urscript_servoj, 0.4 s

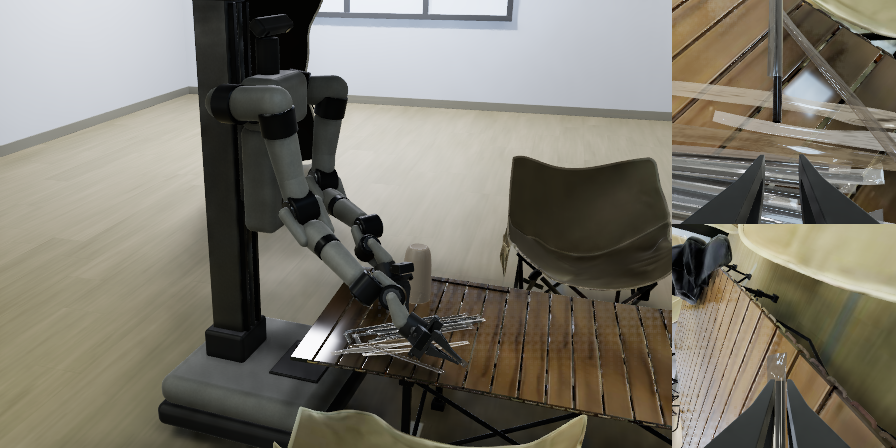R joints -2 -11 37 -74 38 29 -7, 619 -316 69, 88 -5 -47, -45 -43 -78, 7. L joints 11 3 -43 -95 -11 43 -4, 447 -142 61, 50 -49 -71, -70 -71 -1, 22. Torso joints 400. Base. Camera 865 -1674 875, -34 88 -34, 93 36 0
servoj([-0.0372, -0.1884, 0.6496, -1.2887, 0.6581, 0.5079, -0.1233]) # right
rq_move(235) # right
servoj([0.1881, 0.0501, -0.7554, -1.6640, -0.1889, 0.7468, -0.0627]) # left
rq_move(194) # left
set_torso([0.400])
set_base([0.000, 0.000, 0.0000])

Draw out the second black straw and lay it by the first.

servoj([-0.0357, -0.1862, 0.6472, -1.2849, 0.6565, 0.5092, -0.1262]) # right
rq_move(250) # right
servoj([0.1667, -0.0063, -0.7435, -1.5841, -0.1885, 0.7309, -0.0716]) # left
set_base([0.000, 0.000, 0.0002])
